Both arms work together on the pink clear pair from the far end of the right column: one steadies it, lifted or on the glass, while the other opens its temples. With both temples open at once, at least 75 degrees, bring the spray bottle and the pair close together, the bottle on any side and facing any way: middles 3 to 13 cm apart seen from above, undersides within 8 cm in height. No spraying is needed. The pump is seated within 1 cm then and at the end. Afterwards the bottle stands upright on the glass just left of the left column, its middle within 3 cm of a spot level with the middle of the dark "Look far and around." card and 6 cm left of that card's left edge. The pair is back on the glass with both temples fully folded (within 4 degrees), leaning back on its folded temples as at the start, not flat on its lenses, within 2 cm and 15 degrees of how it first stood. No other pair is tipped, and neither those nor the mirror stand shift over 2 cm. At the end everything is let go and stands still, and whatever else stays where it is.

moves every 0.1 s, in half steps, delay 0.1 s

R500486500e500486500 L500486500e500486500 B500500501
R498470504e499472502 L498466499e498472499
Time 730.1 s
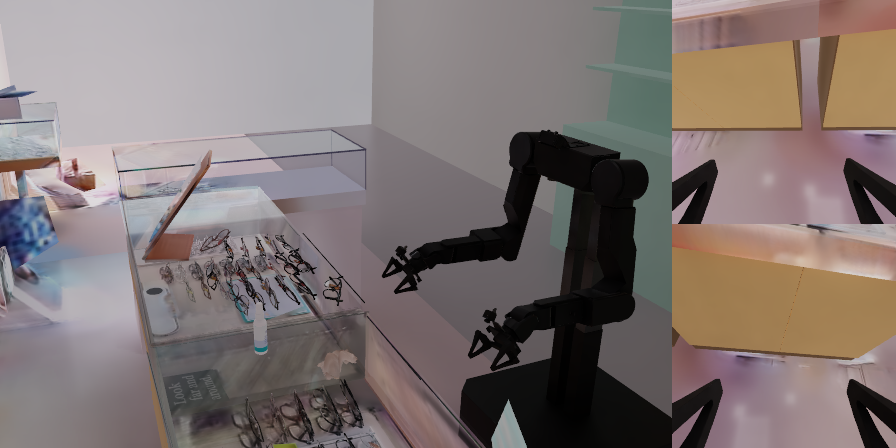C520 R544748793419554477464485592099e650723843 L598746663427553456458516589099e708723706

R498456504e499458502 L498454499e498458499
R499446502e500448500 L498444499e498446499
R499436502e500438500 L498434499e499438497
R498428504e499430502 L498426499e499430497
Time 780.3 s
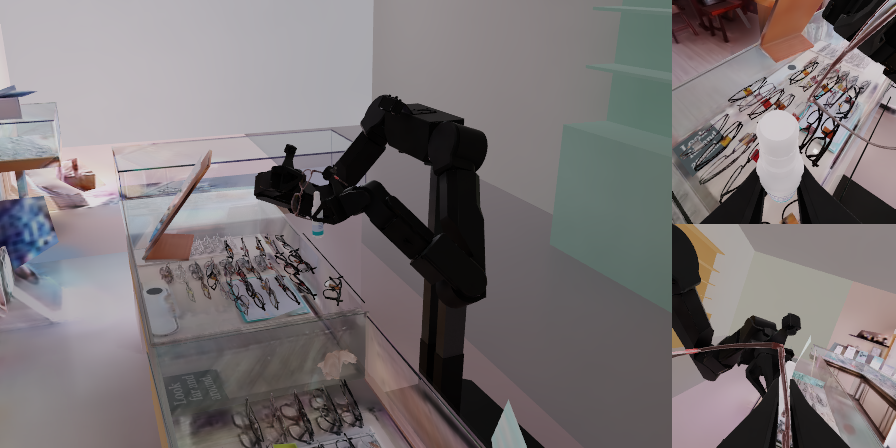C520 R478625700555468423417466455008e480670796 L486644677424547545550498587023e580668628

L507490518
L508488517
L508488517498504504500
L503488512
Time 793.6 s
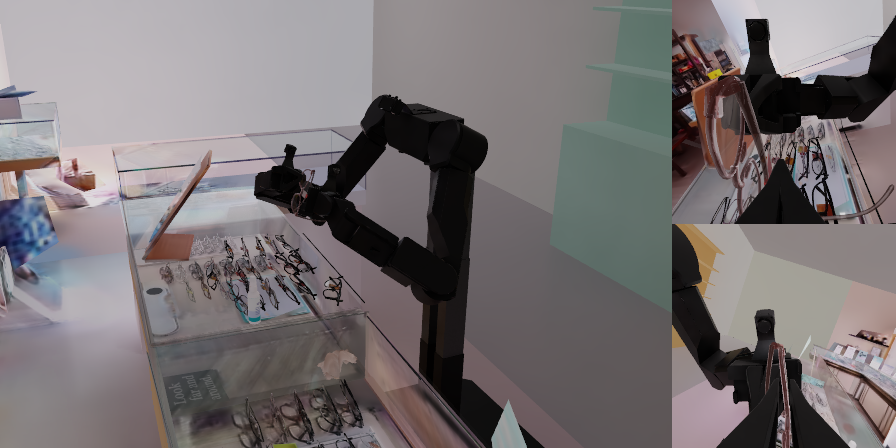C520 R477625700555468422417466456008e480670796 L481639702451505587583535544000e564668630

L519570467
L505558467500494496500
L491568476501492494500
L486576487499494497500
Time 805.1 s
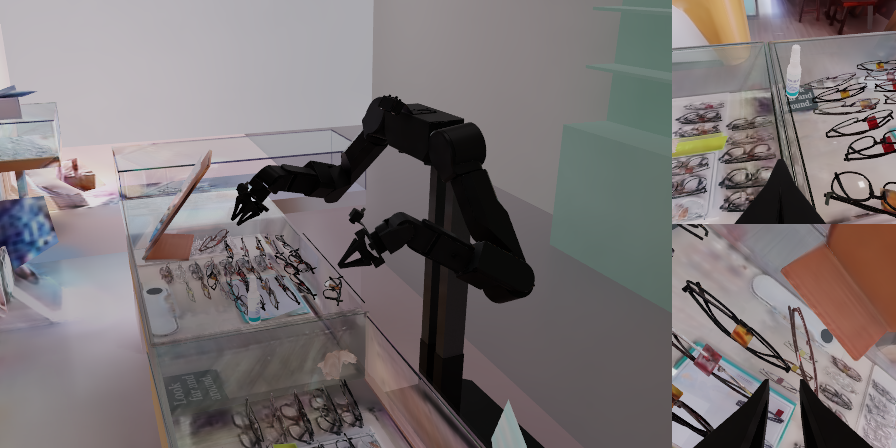C520 R420677754437572470428461558024e492661833 L502661633415550483481500598000e613672642

R522472514489504504500
R519474510490502502500
R514470508489502504500
R511472511491502505500
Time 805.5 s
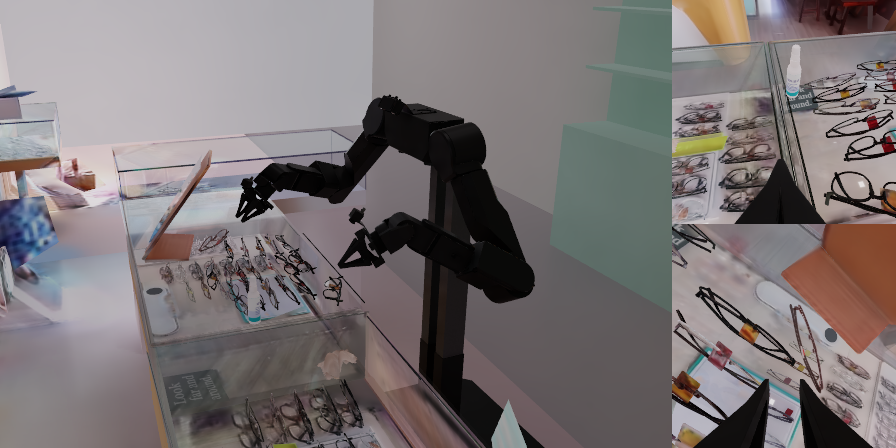C520 R423674756436569466430466564024e497662835 L502661633415550483481500598000e613672642

R513474510492502503500
R513474510494502504500
R510474507496500505500
R507478505
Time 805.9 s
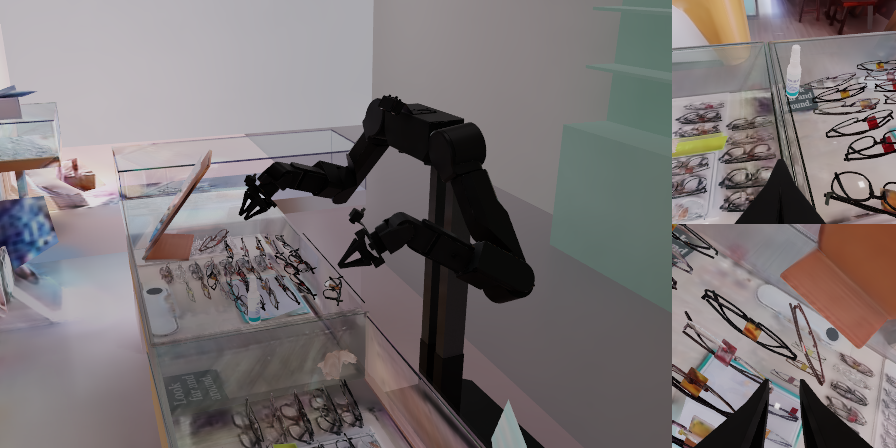C520 R426674757436568465431469565024e499663837 L502661633415550483481500598000e613672642

R499478506
R498478506
R498478506
R498480506
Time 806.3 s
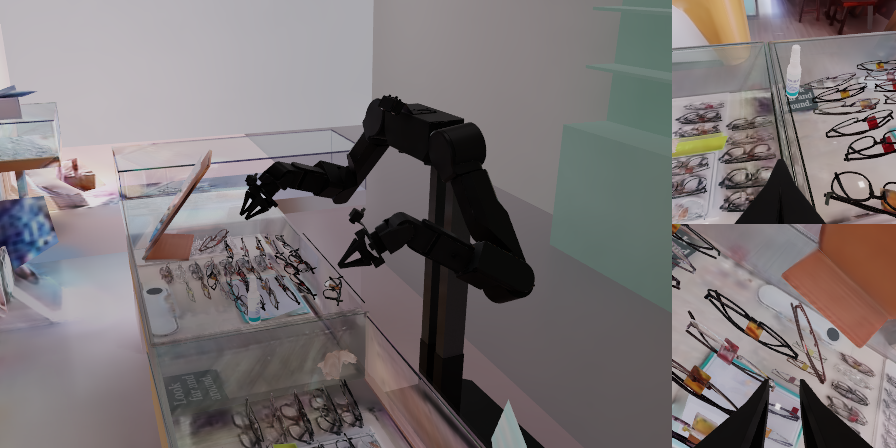C520 R426673757435568464431469566024e499663837 L502661633415550483481500598000e613672642

R498482504
R500490500
R500492500
R500494500
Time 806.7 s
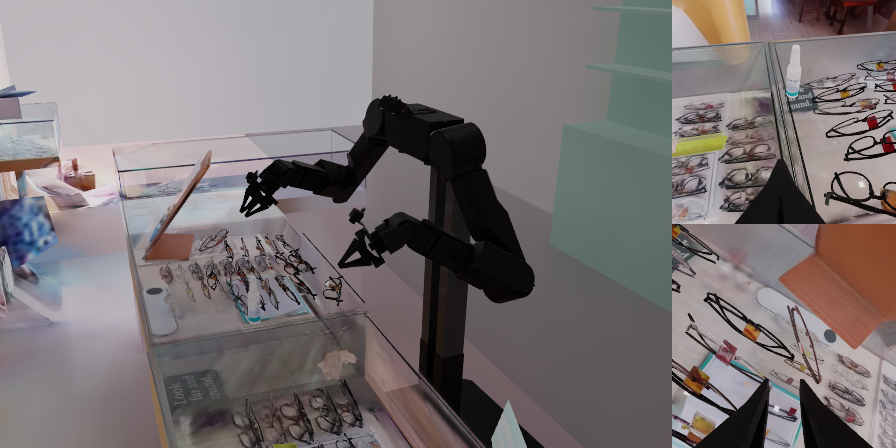C520 R426671758435567464432468566024e499663837 L502661633415550483481500598000e613672642

R500496500
hold
hold
hold
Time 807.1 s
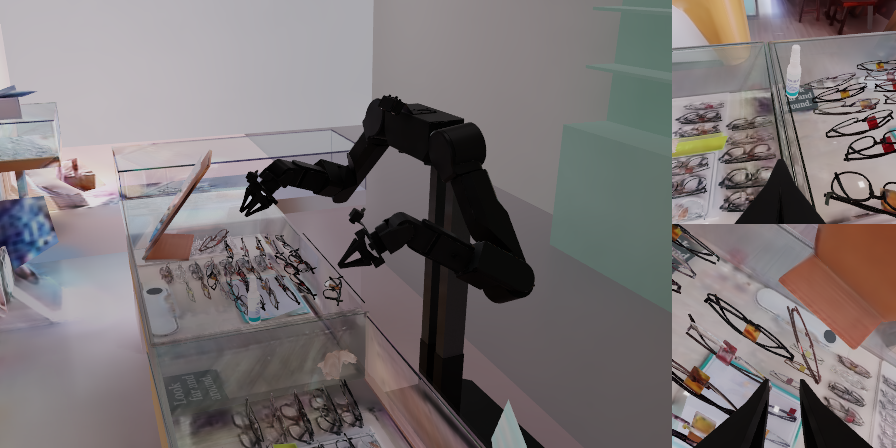C520 R426671757435566464432468566024e499663837 L502661633415550483481500598000e613672642

hold
hold
hold
hold
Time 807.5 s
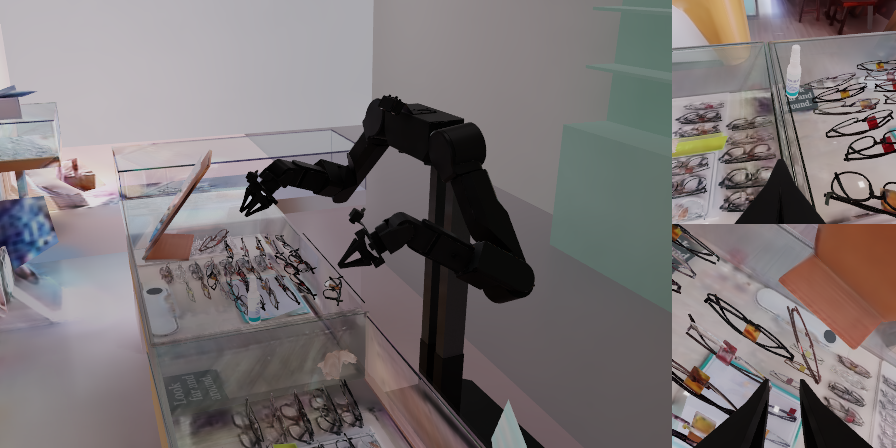C520 R426671757435566464432468566024e499663837 L502661633415550483481500598000e613672642

hold
hold
hold
hold
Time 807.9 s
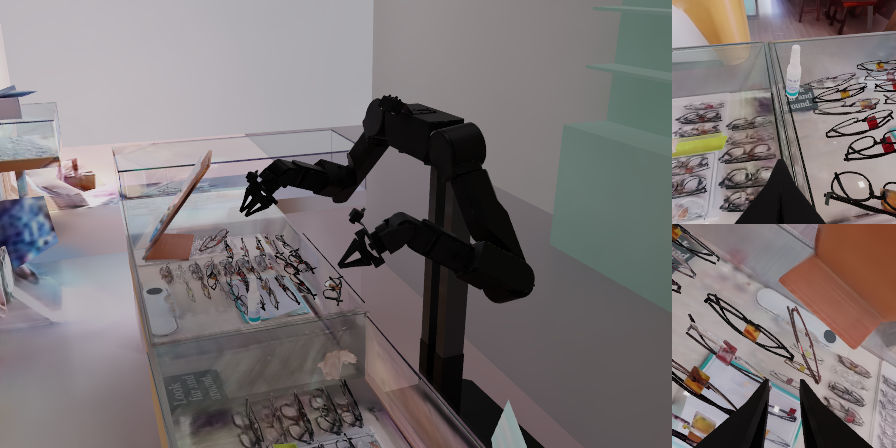C520 R426671757435566464432468566024e499663837 L502661633415550483481500598000e613672642

hold
hold
hold
hold
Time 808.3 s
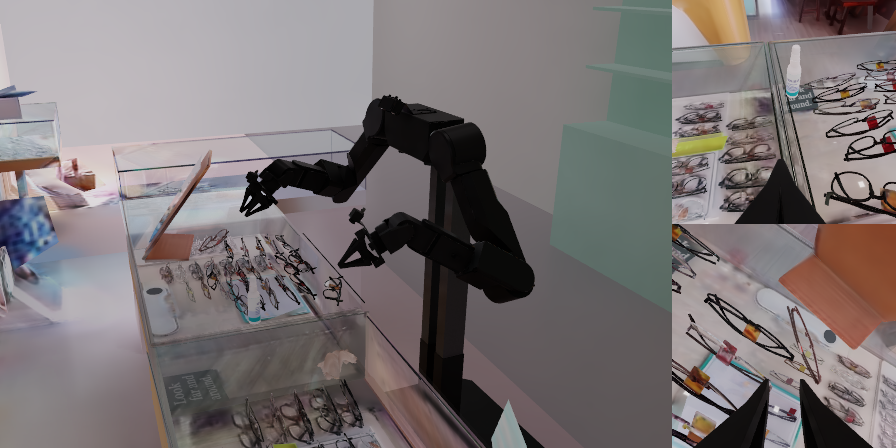C520 R426671757435566464432468566024e499663837 L502661633415550483481500598000e613672642

done
